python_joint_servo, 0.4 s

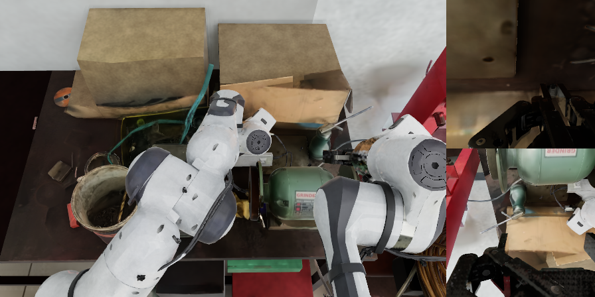R joints -6 -63 -5 -161 0 128 -10, 350 -303 405, 49 1 -87, 2 100 2, 88. L joints -48 50 24 -99 61 171 -99, 669 -79 16, 62 9 -78, -7 100 6, 16. Camera -43 -29 1159, 48 1 -88, 1 -100 -1
right.servo_j([-0.105, -1.100, -0.095, -2.813, -0.007, 2.226, -0.171])
right.gripper.move(0.088)
left.servo_j([-0.829, 0.868, 0.417, -1.726, 1.059, 2.989, -1.735])
left.gripper.move(0.016)

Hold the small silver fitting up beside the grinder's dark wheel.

left.servo_j([-0.733, 0.815, 0.298, -1.752, 0.982, 2.935, -1.564])
left.gripper.move(0.000)
